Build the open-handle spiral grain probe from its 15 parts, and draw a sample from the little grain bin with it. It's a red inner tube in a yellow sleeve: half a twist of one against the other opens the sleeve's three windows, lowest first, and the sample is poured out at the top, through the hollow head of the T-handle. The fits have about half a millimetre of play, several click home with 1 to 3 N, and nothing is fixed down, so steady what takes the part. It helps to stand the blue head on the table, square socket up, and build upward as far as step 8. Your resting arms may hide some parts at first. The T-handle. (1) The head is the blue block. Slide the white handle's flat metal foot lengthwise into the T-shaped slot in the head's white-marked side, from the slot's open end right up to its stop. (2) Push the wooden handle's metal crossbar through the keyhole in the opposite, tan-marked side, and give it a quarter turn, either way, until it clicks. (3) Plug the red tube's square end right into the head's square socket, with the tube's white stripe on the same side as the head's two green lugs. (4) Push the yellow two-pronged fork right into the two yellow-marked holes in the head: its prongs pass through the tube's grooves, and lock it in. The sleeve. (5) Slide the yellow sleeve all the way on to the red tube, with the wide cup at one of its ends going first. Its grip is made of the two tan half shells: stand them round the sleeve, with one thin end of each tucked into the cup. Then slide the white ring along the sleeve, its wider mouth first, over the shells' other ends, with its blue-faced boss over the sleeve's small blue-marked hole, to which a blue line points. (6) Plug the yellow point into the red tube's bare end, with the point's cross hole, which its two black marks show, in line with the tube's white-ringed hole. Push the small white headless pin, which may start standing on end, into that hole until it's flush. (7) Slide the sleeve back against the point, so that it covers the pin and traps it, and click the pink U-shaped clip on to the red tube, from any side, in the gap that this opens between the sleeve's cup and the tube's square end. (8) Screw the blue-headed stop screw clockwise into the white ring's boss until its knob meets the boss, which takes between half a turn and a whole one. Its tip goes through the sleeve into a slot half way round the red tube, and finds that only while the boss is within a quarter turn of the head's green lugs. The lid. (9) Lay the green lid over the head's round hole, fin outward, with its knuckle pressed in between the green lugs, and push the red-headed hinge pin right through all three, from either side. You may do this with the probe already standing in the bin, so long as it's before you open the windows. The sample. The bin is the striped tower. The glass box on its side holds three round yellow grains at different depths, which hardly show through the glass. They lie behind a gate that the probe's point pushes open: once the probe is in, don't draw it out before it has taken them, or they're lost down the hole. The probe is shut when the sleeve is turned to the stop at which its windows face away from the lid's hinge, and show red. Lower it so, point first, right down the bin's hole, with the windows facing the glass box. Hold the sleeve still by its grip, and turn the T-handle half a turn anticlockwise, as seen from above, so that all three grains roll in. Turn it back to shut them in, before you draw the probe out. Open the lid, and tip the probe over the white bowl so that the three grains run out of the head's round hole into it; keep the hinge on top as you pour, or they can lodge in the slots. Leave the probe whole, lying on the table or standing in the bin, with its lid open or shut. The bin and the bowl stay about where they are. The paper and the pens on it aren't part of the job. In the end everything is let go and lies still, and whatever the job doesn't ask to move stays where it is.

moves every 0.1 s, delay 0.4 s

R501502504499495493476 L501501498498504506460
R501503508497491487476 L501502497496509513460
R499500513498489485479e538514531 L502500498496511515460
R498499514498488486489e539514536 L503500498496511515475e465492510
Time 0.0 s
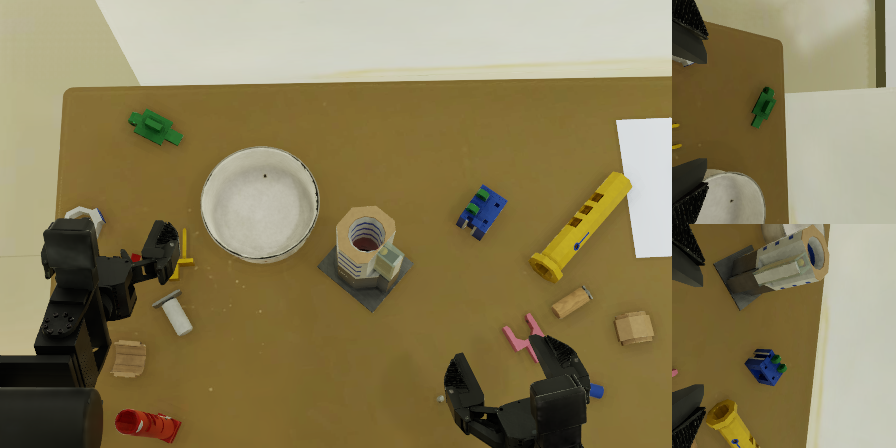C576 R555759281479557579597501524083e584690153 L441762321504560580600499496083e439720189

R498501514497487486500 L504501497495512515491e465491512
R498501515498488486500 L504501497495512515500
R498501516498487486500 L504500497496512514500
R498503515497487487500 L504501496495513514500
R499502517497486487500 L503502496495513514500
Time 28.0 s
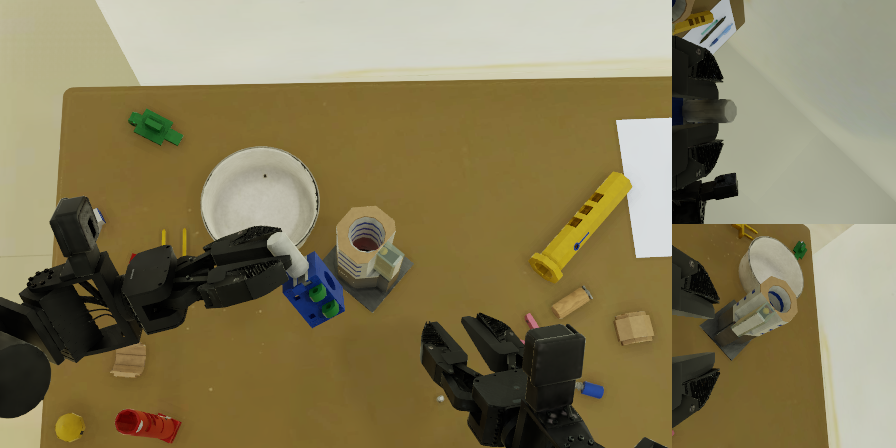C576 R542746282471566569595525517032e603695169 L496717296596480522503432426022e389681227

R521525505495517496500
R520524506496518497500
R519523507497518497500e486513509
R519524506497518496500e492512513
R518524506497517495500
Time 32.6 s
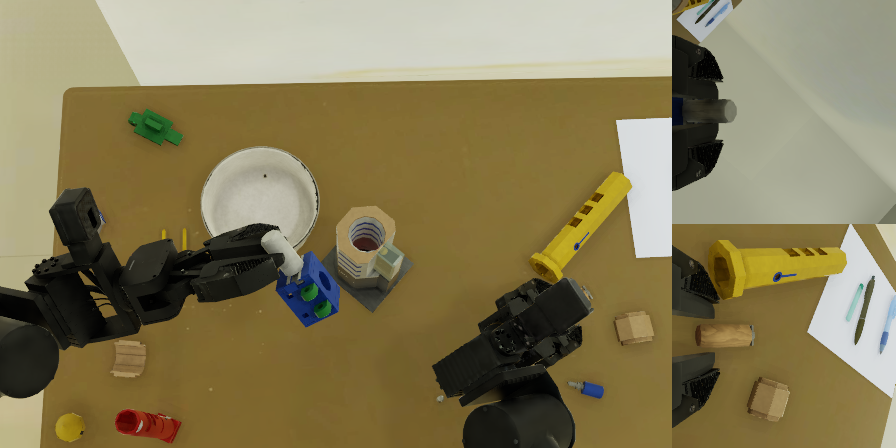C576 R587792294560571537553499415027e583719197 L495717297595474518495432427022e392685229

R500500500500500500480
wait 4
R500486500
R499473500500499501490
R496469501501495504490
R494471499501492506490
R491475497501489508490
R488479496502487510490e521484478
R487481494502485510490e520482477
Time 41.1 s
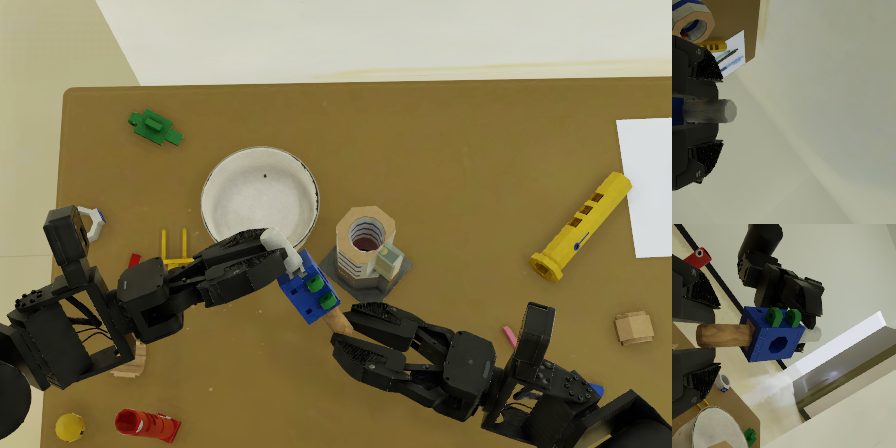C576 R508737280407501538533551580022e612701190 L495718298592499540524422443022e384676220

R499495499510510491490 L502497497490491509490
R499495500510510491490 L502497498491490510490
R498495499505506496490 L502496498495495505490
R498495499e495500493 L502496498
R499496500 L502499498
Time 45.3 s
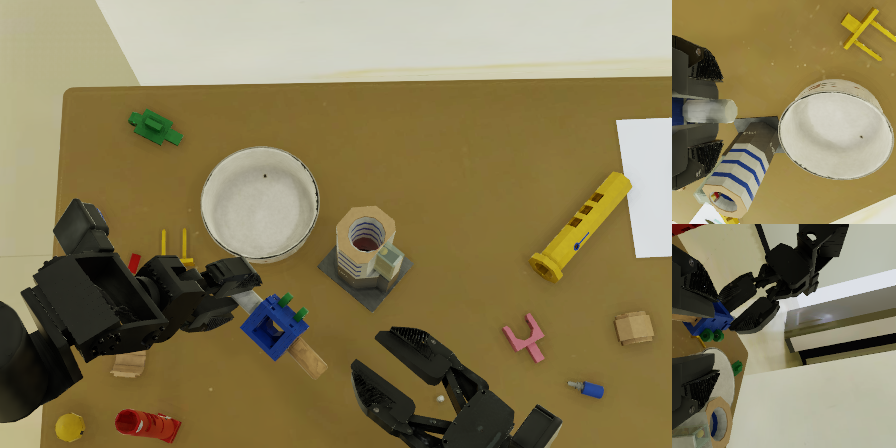C576 R516736274423512563564519575033e612690173 L480754292549585518561451563022e386674227

L493530496486490508490e519524509
L493531495486490509490e522527508
L496529497489491507490
L497524498492493506490
L498518499494495504490
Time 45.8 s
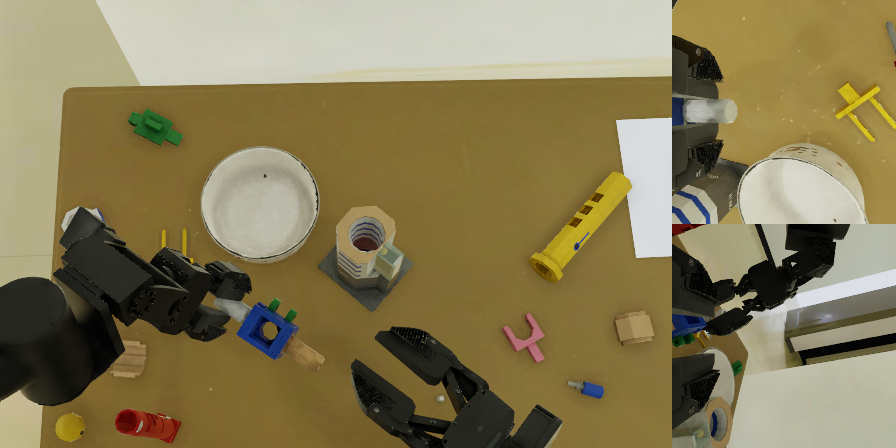C576 R516736274423512563564519575033e612690173 L475769290534594502552479583022e393682233

L499516498497498502490e511514498
L499514499498499502490e509514495
L500512498
L500508500
L499507500499499501490
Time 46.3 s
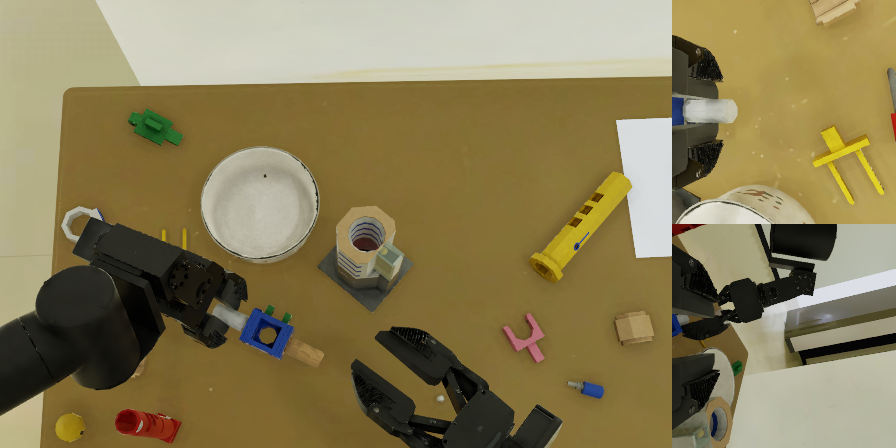C576 R516736274423512563564519575033e612690173 L473782290524597491542498591022e401691237

L500505500
L500505499
L499507499e504507495
L500508499e505508495
L501505499
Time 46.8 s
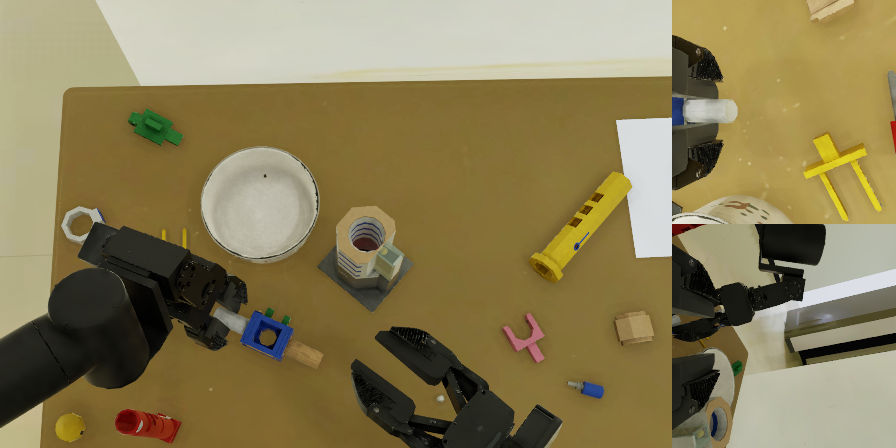C576 R516736274423512563564519575033e612690173 L473787289523597489541500591022e404695236

hold
hold
hold
hold
L499500500500500500514
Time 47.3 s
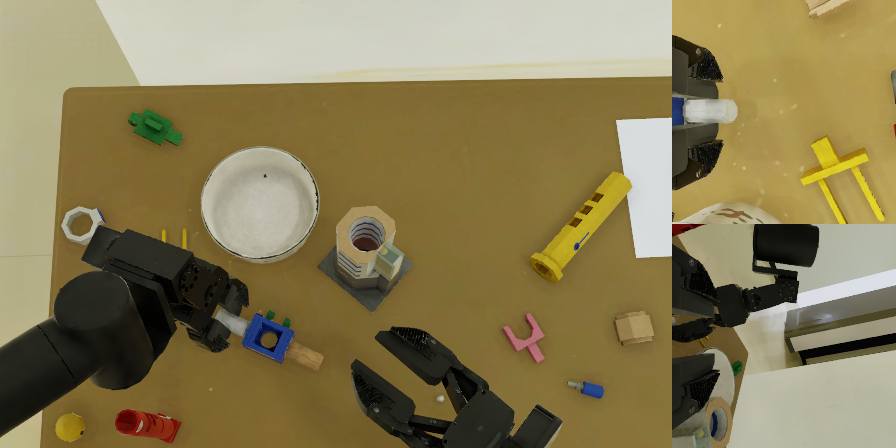C576 R516736274423512563564519575033e612690173 L473789289522597489540501591022e406697235

L499500500500500500513
L500500499500500500511
L499500499500500500505
hold
hold
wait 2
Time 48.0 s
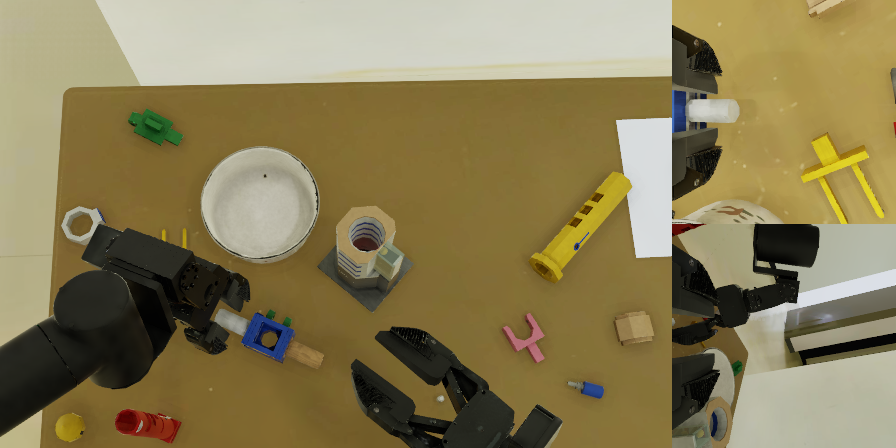C576 R516736274423512563564519575033e612690173 L473789289523597489541501591033e406697235

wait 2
L498486501
L496471502
L493468503501503499500
L491473502502506498500
L487483498502511496509
L485488497503515494509
L482493496503516494507
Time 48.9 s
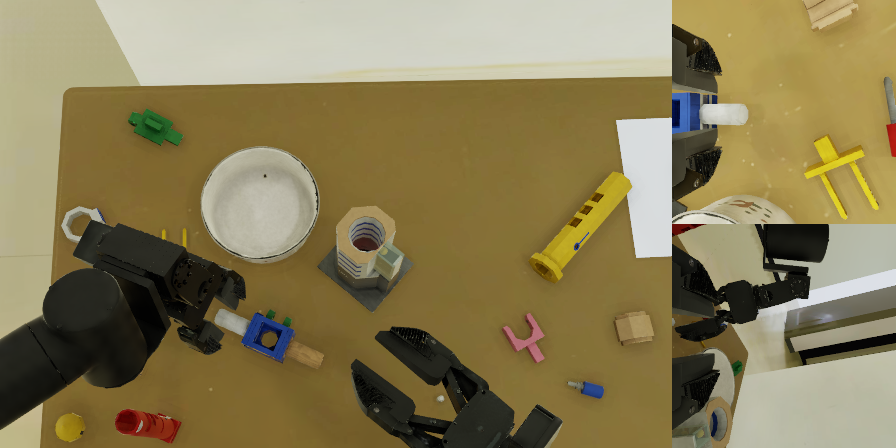C576 R516736274423512563564519575033e612690173 L472782289523597489542501591034e403694234

L482494496503516494500
L482495495504516494500e492494492
L482495495505516494500e494496493
L483497494505516493500
L483497494504517494500
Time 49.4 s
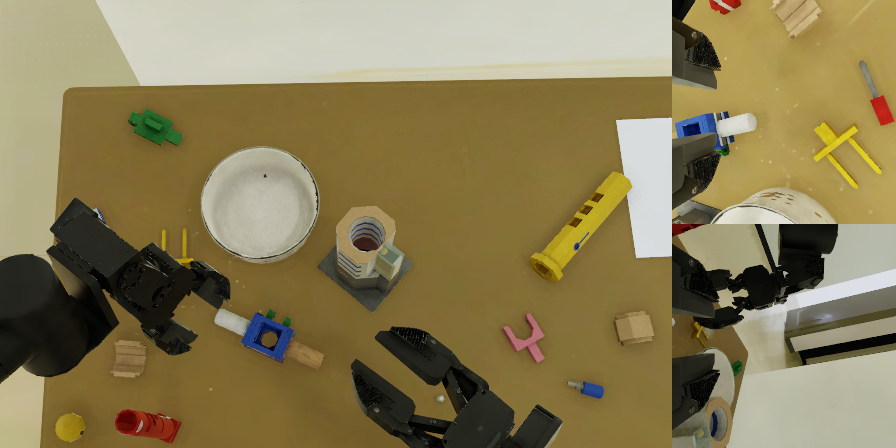C576 R516736274423512563564519575033e612690173 L466775287529595486563492578042e395688232

L483497495505516494500
L485497495506516493500
L484498493506516494500
L485498494506516494500
L486498494506516493500
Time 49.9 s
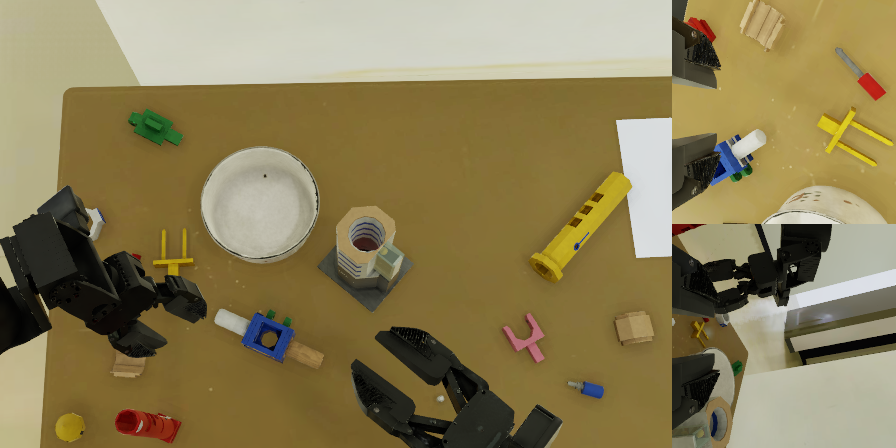C576 R516736274423512563564519575033e612690173 L458772283537591484581477553042e392684230

L487497495506516493500
L488498495507516493500
L489498495507515492500
L489498494507515492500
L489498494508515493500
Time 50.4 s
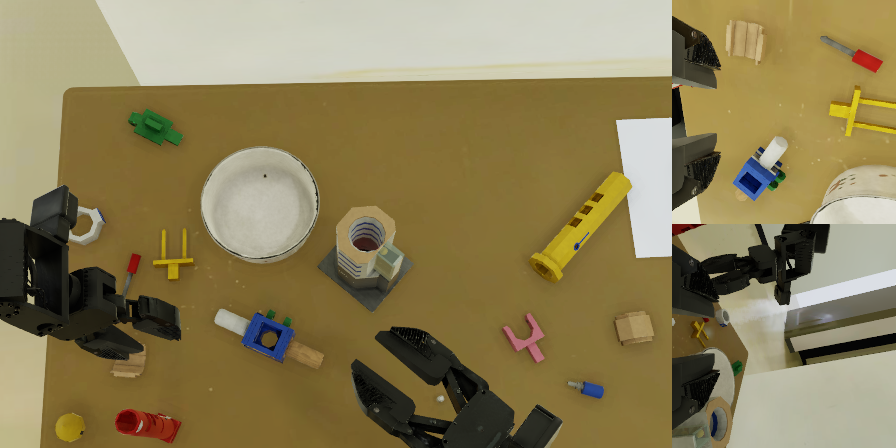C576 R516736274423512563564519575033e612690173 L451771279544588480589460523042e393683232

L491498495509515493500
L491499494509515493500e489487494
L490500492509515493500e485480493
L488501490509516494500
L491501490509516493500
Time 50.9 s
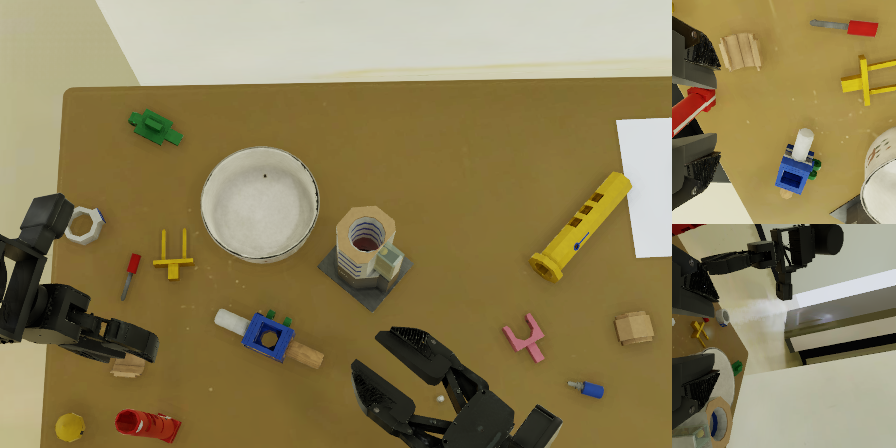C576 R516736274423512563564519575033e612690173 L446770275552583478584446492042e393683233

L492501491509515492500
L493501490509515492500
L493501490509514493500
L495501491510514492500
L495501491510514491500
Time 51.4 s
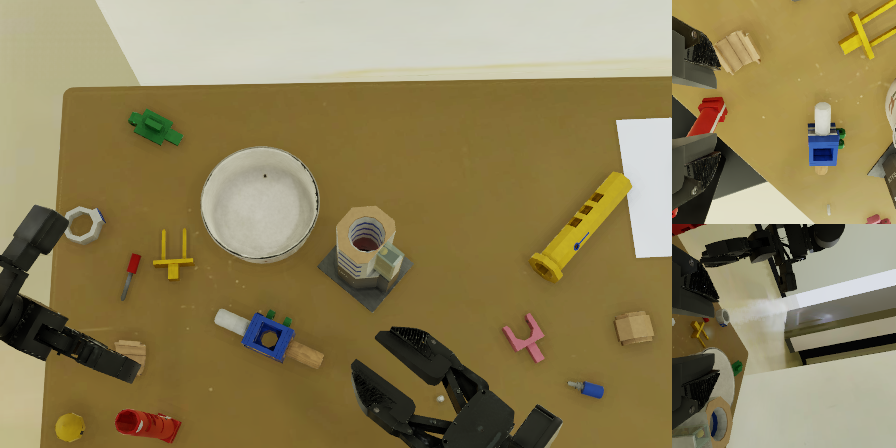C576 R516736274423512563564519575033e612690173 L442769272558577476567437461042e387676228

L496502489510513492500
L496502490510513492500
L497501490510513491500
L497502492510512491500
L498502491511512491500
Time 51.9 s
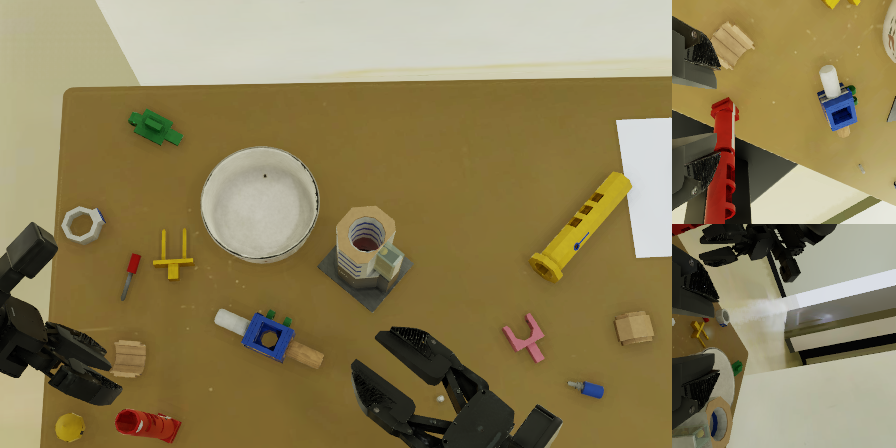C576 R516736274423512563564519575033e612690173 L440769268564572473543437435042e384673222

L499502492511512491500
L499502491511512491500
L500502493511511491500
L502502493511511491500
L503502493512511491500
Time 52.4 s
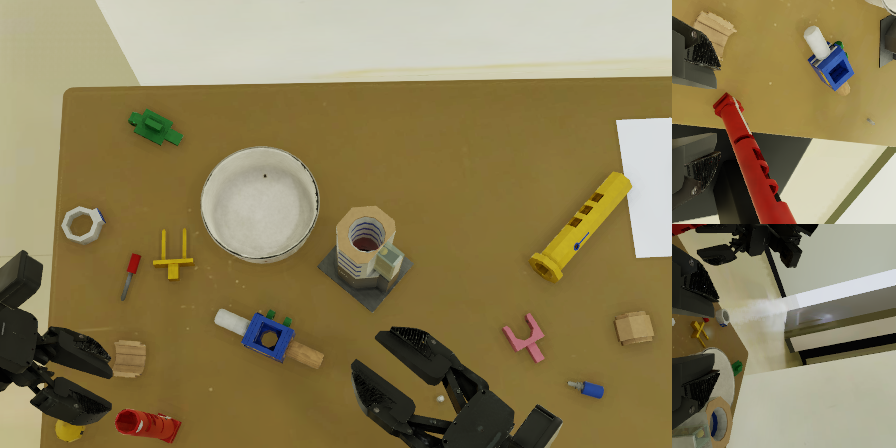C576 R516736274423512563564519575033e612690173 L439769264570565471515447416042e382673218

L504501493512511490500
L505501494512511490500
L506501496512510491500
L506501496512509491500
L503501498507506494500
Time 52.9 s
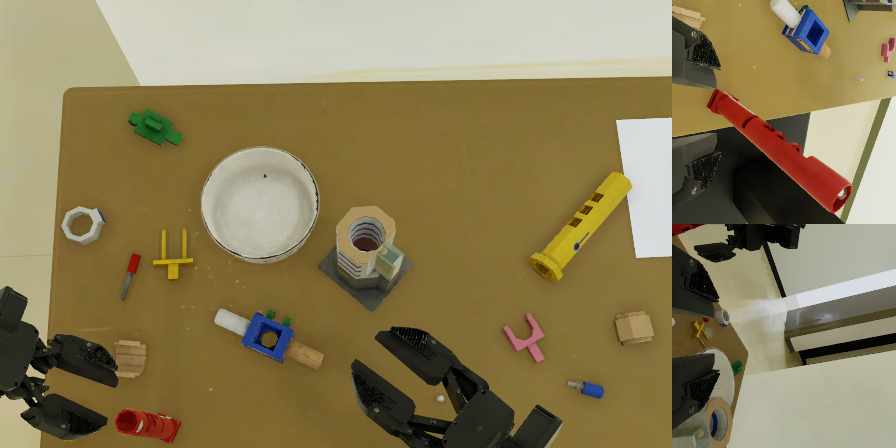C576 R516736274423512563564519575033e612690173 L440769260575559469488466407042e383676216

L504501498507506494500
L506500499511507492500
L504501498506504495500
L502501498503502497500
L503500500505503497500
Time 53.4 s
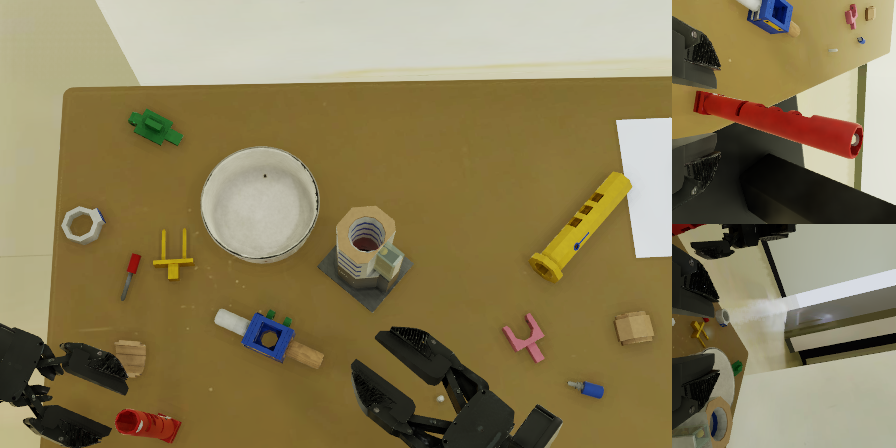C576 R516736274423512563564519575033e612690173 L442768258578553467469487406042e387682218

L503500500503502498500
hold
hold
hold
L508505498
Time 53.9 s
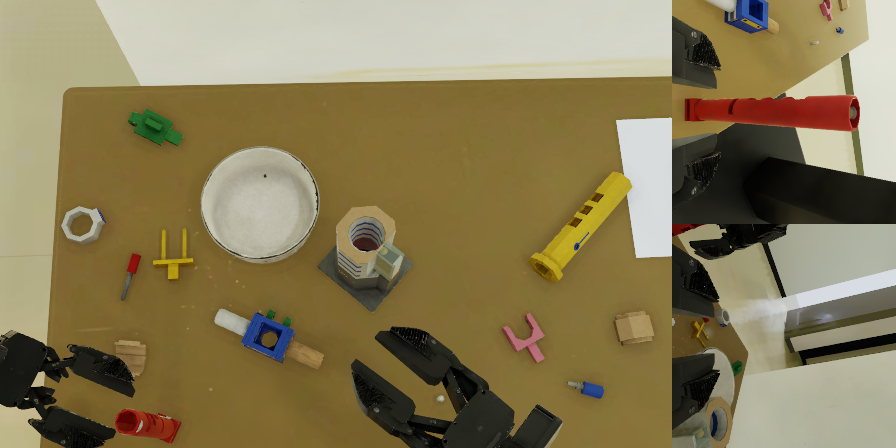C576 R516736274423512563564519575033e612690173 L444768257580550466461500408042e389686219

L515509495
L514508494
L511507494
L510506496
L510506495
L508505496
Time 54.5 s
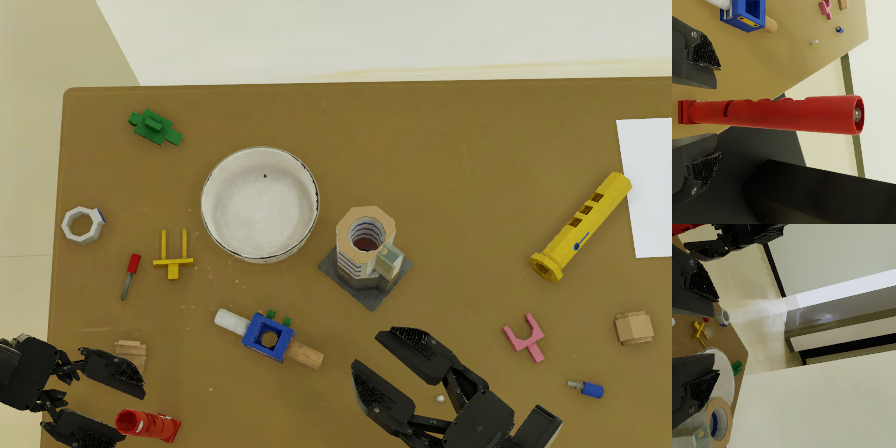C576 R516736274423512563564519575033e612690173 L447770256580549466461500408042e390687219

L504503498
L504502498
L505503498
L507504497
L505503498
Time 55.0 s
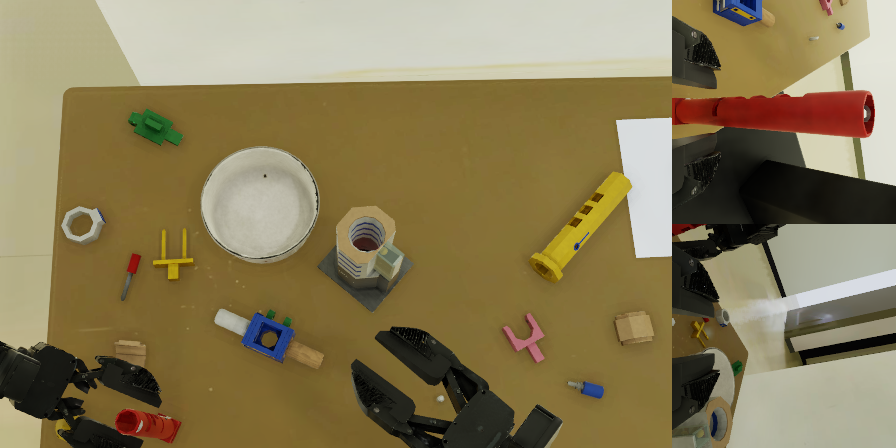C576 R516736274423512563564519575033e612690173 L451773254580549466461500408042e391688219

L503502498
L502502499
L502502499
L501501499
L501501499500500500460
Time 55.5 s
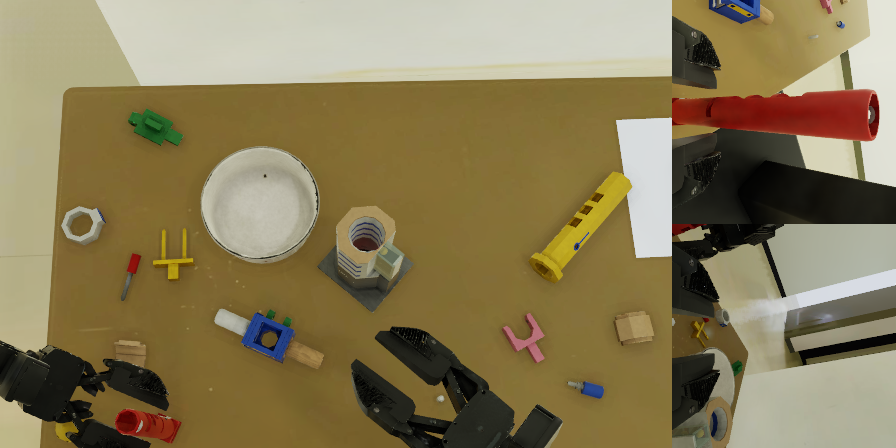C576 R516736274423512563564519575033e612690173 L453774254580549466461500408042e391689219

L500501499500500500460
L500501499500500500468
L500501500500500500473
L500501500500500500473
L501501500500500500473
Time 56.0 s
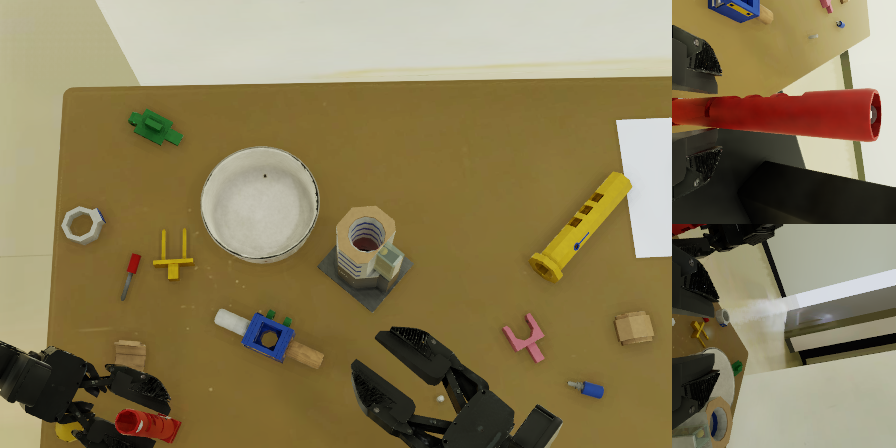C576 R516736274423512563564519575033e612690173 L454774253580549466461500408030e391689219

L501501500
L500501500
L500501500
L500501500
L502486501
L503471502
L510463511
L517465518
L523472523
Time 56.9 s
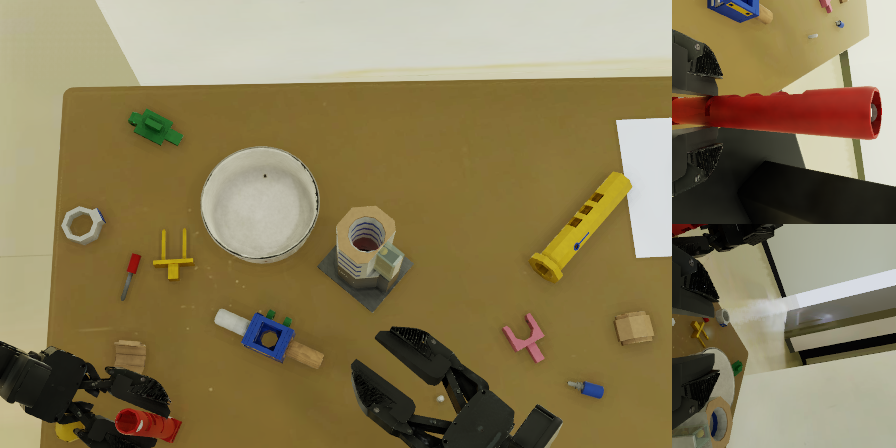C576 R516736274423512563564519575033e612690173 L454774253580549466461500408028e391688218

L523480524
L525483524501501500490
L517488515
L518491516
L522494521
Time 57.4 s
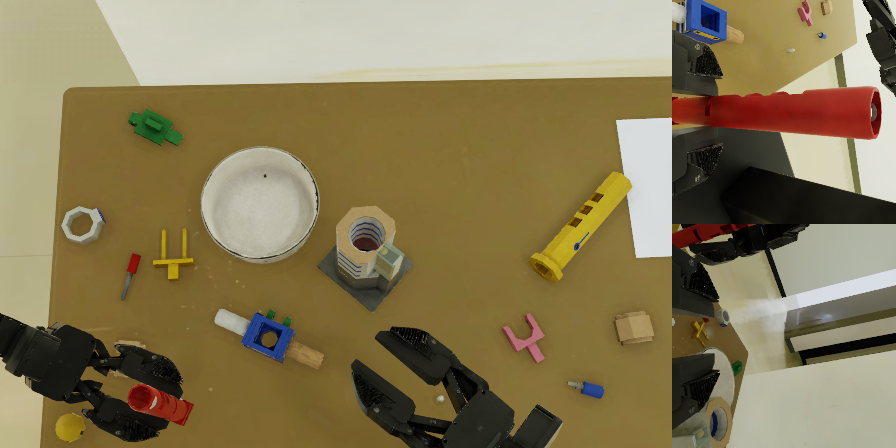C576 R516736274423512563564519575033e612690173 L461759259580549466461499408028e386681218

L528491526
L518494518
L518499518501501500490
L520504520
L523502520e517515516
